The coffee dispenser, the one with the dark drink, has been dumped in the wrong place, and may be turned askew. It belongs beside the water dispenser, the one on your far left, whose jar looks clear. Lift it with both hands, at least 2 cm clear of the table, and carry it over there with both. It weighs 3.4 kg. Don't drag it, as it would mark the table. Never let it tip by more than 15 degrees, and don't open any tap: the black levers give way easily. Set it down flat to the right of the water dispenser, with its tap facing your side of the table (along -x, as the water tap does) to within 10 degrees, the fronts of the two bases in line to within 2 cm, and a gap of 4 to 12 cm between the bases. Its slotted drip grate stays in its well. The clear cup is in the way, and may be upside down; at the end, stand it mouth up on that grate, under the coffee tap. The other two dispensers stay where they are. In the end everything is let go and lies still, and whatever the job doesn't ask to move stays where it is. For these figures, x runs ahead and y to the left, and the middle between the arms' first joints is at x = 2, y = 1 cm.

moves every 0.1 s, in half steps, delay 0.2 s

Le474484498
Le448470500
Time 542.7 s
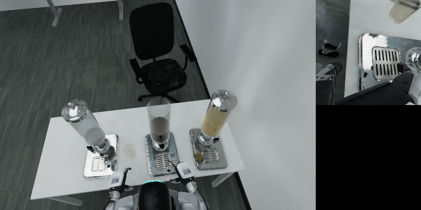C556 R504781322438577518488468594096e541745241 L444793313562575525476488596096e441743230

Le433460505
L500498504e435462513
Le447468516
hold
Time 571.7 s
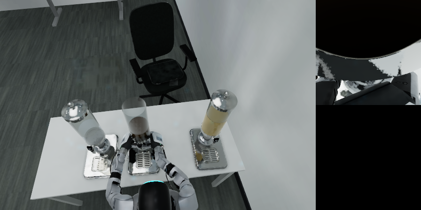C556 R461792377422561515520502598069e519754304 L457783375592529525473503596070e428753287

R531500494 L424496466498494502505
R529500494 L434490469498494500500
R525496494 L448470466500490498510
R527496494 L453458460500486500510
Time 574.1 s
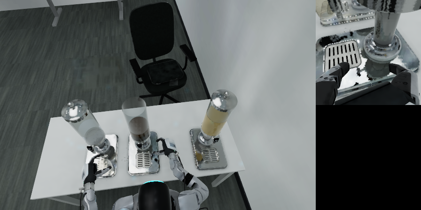C556 R482785362422562511516502599069e543755292 L405764328566531569427503568089e424738236

R528482506 L457560459492486505500
R525486508500506502500 L470552466492490503500
R523486510502506502500 L478546472494492504500
R521486510502506502500 L482544477494494502500
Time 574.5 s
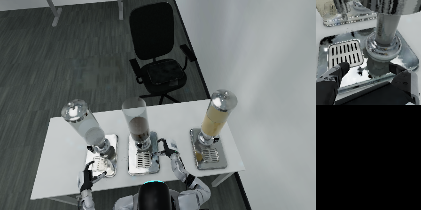C556 R484783361422562511516502599069e545754291 L398771322559531574422502562089e427740235

R523486510502506502500 L484542479492494501500
R523486512502506502500 L486538479492496501500
R521488512502506502500 L487534481492496501500
R519488511 L487532481492496501500
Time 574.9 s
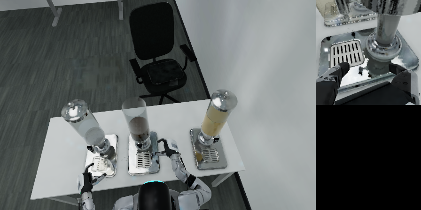C556 R484782360422561511516502599069e546754290 L396776320558532575420501561090e428742236

R519488511 L489532481492496501500
R521486512 L489530481492496501500
R521488510 L489530481494496502500
R514490507 L489524483494496502500
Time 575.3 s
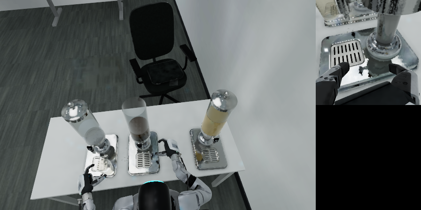C556 R485782360422561512517502599069e546754290 L395779320557532575420501560090e429744237

R510492507 L491520483492496501500
R511492509 L493516483492496501500
R511492509 L493514485492496501500
R511494509 L493514485492496499500
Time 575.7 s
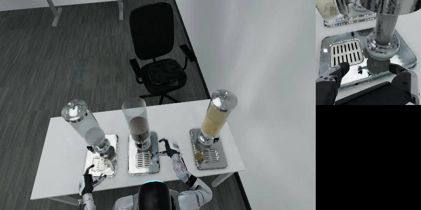C556 R486781360422561512517502598070e547754289 L395780320557532576420501560090e429745237

R508496507 L491514485492496499500
R504498502 L493510489
L495506492
L496504494
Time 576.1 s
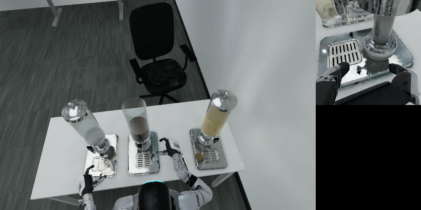C556 R487781361422560514518502598070e547754289 L395781319556533576419502559090e429744237

L496502496
hold
hold
hold
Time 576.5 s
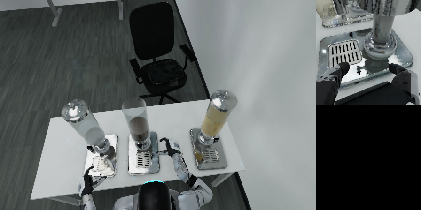C556 R487781361422560514519502598070e547754289 L395782318556534576419502559090e429744237

L507506509
L517512517
L526518526
L534520533
L532520532
L530520530
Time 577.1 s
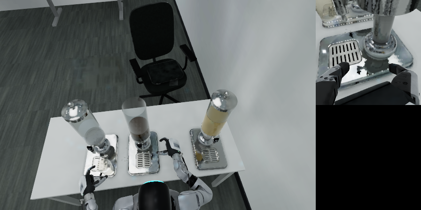C556 R487781361422560514519502598070e547754289 L396784320555535576418503558090e430745237

L524516526
L520512522
L515506513502504500465
L514502507502504500465
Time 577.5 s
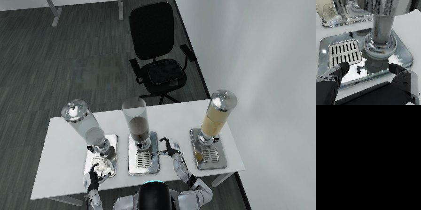C556 R487781361422560514519502598070e547754289 L399787325555535576418503558090e430748240

L510500505500502500484
L510500505500502500483
L510500505500502500483
L510500505
